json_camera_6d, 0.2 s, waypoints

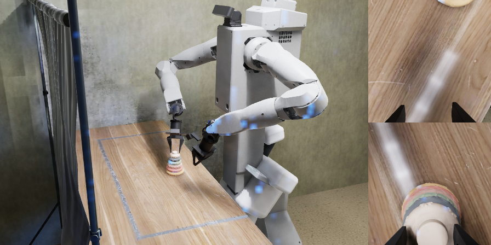R -45 143 1922, -3 99 -11, -100 -3 3, 39. L 64 182 1761, -33 75 58, 66 -25 71, 39. Camera 915, 0 -94 -34
{"right": {"position": [-0.045, 0.143, 1.922], "rotation": [-0.028, -0.107, -0.994, -0.999, -0.025, 0.031], "gripper": 0.039}, "left": {"position": [0.064, 0.182, 1.761], "rotation": [-0.674, -0.614, 0.410, 0.661, -0.254, 0.706], "gripper": 0.039}}

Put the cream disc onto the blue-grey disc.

{"right": {"position": [-0.045, 0.102, 1.918], "rotation": [-0.034, -0.102, -0.994, -0.999, -0.026, 0.037], "gripper": 0.040}, "left": {"position": [0.063, 0.182, 1.762], "rotation": [-0.677, -0.613, 0.408, 0.660, -0.259, 0.705], "gripper": 0.040}}
